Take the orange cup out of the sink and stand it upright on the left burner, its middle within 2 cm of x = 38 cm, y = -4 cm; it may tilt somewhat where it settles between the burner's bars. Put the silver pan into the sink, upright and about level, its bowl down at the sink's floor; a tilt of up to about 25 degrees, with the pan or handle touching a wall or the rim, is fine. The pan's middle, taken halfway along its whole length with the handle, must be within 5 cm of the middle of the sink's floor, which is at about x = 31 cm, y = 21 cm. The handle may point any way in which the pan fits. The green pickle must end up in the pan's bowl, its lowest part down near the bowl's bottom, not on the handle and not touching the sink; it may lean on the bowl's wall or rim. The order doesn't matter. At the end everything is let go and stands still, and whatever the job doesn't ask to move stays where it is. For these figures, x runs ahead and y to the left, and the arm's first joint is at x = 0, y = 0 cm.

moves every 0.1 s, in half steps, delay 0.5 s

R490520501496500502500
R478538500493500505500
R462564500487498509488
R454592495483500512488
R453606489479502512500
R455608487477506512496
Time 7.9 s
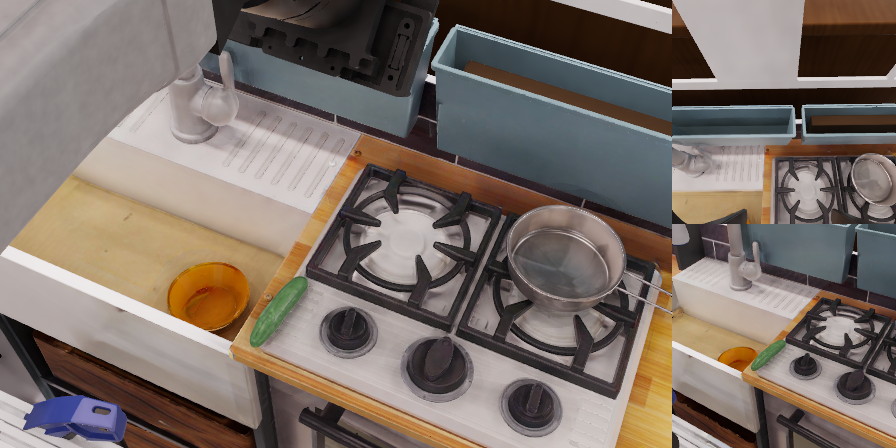C554 R503599355532567567590501456073

R459606490477506510491
R459606492479508510500
R473592491481508508505
R473596489479508510491
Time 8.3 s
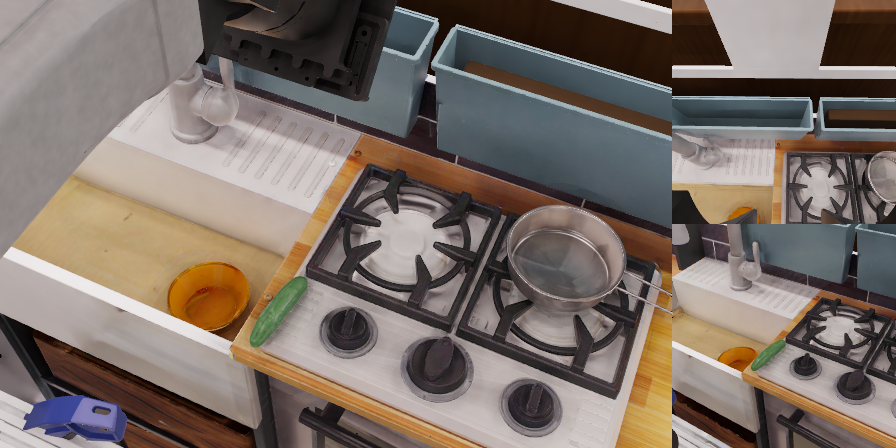C554 R497605356527570566592502460059

R471600491477508510491
R461612490475506509500
R467598486477504508500
R467598484477506508492
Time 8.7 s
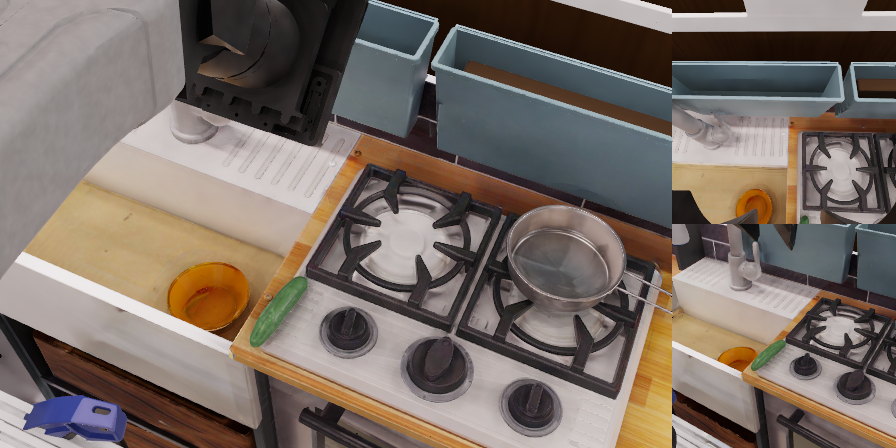C554 R488617355523576560592504461055

R467596488479506508492
R459608490477506510500
R468596482477506508500
R468594482477506506495
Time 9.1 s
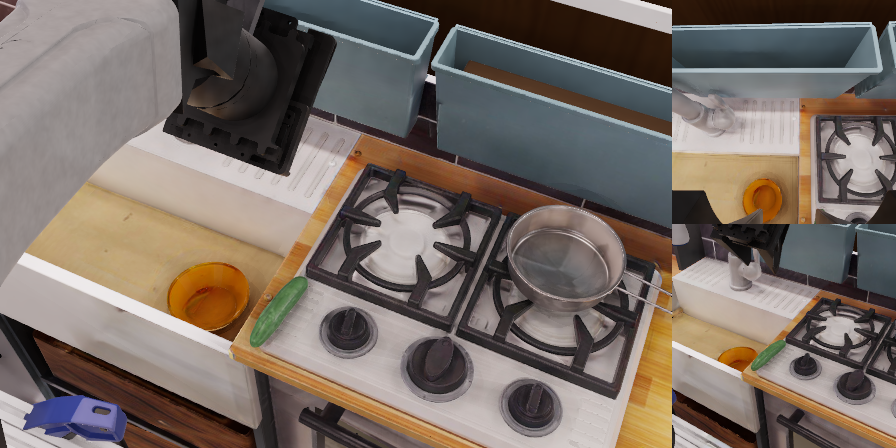C554 R484626356520581556592505460046

R465594488479506506495
R457606491477504508500
R468594482477504506500
R470590483477506506500
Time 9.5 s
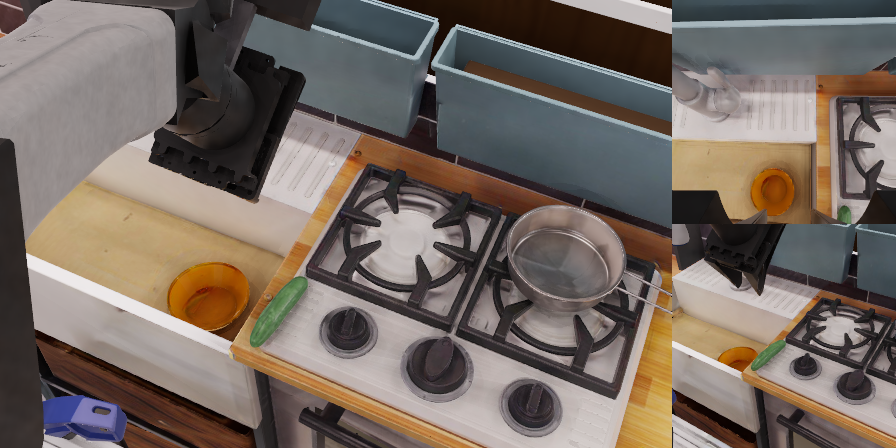C554 R477638356515586549592506460038

R469584487479506506500
R467586490479504506500
R469578491481504506500
R477558493487504505500
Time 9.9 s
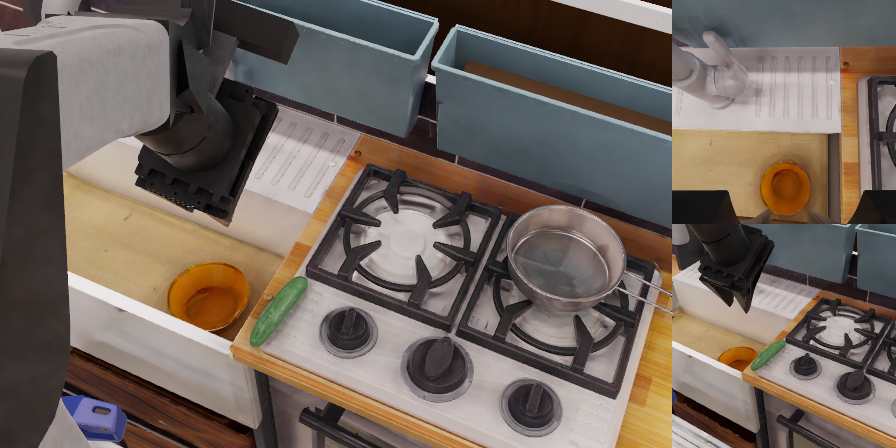C554 R471648358512590543592507460032

R480546498489504505500
R480542498491502505500
R480542498489502505500
R480538496489502505500
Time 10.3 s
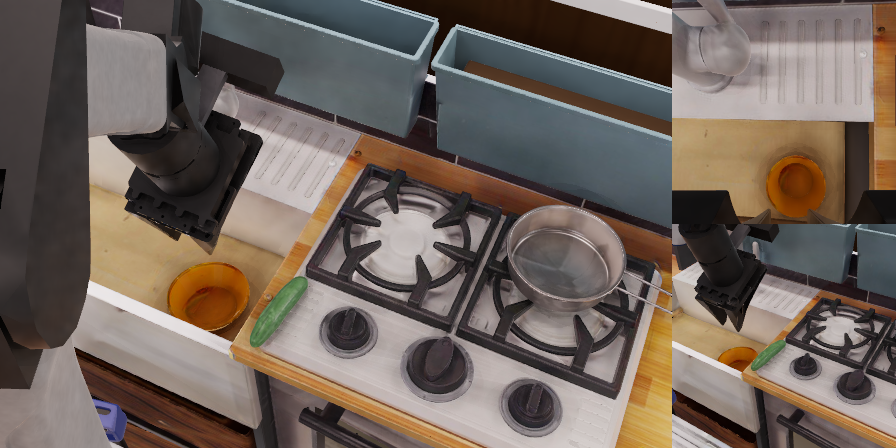C554 R467658357510593536591506459032

R482534498491502505500
R482534498492502503500
R482534496492500503500
R483532494490500503500
